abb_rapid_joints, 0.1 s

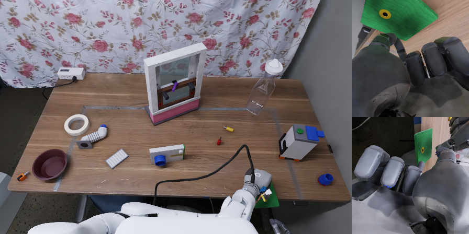R joints -141 -19 7 -131 40 20 -25, 173 -358 72, 92 35 -17, -9 61 79, 36, tips -40 -146 233, -38 -191 235, -13 -144 135, 8 -147 132, 29 -154 129. L joints 29 -10 93 -88 40 60 -3, 298 -375 51, -4 -36 -93, 98 -18 2, 0, tips -50 161 218, -53 167 219, -25 147 126, -5 153 128, 13 161 121. Camera -9 17 968, 59 -1 -81, 1 -100 2
T_ROB_R: MoveAbsJ [-140.6,-18.6,6.8,-130.6,40.2,20.3,-24.5], vmax, fine, tool0;
T_ROB_R: g_MoveTo 36.0;
T_ROB_R: Set_thumb [-39.8,-145.6,233.3];
T_ROB_R: Set_index [-37.7,-191.0,235.3];
T_ROB_R: Set_middle [-12.7,-143.6,134.5];
T_ROB_R: Set_ring [7.8,-147.0,131.7];
T_ROB_R: Set_little [28.6,-153.7,128.9];
T_ROB_L: MoveAbsJ [29.0,-9.8,93.1,-88.2,39.9,60.2,-3.1], vmax, fine, tool0;
T_ROB_L: g_MoveTo 0.0;
T_ROB_L: Set_thumb [-50.5,161.3,218.2];
T_ROB_L: Set_index [-53.2,166.6,219.4];
T_ROB_L: Set_middle [-24.9,147.3,126.0];
T_ROB_L: Set_ring [-5.1,153.5,128.1];
T_ROB_L: Set_little [12.8,160.8,120.5];

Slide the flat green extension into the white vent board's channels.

T_ROB_R: MoveAbsJ [-137.8,-17.7,5.0,-130.0,49.0,19.2,-21.9], vmax, fine, tool0;
T_ROB_R: g_MoveTo 35.9;
T_ROB_L: MoveAbsJ [29.0,-9.7,93.1,-88.1,40.0,60.0,-2.8], vmax, fine, tool0;
T_ROB_L: Set_thumb [-50.8,160.9,218.4];
T_ROB_L: Set_index [-53.1,166.4,219.3];
